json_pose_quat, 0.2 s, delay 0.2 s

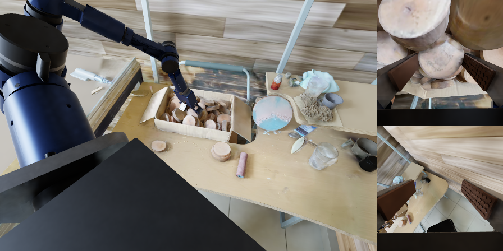R 325 -510 480, 77 -1 -64, -35 -84 -40, 75. L 496 440 68, 34 -8 -94, 2 100 -8, 71. Base. Head 42 50. Camera 8 42 720, 48 43 -77, 67 -74 0
{"right": {"position": [0.325, -0.510, 0.480], "rotation": [0.113, -0.869, 0.255, -0.409], "gripper": 0.075}, "left": {"position": [0.496, 0.440, 0.068], "rotation": [0.173, 0.001, 0.984, -0.038], "gripper": 0.071}, "base": [0.000, 0.000, 0.000], "head": [0.732, 0.871]}

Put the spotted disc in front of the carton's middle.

{"left": {"position": [0.506, 0.440, 0.079], "rotation": [0.172, 0.000, 0.984, -0.039], "gripper": 0.056}, "head": [0.730, 0.871]}
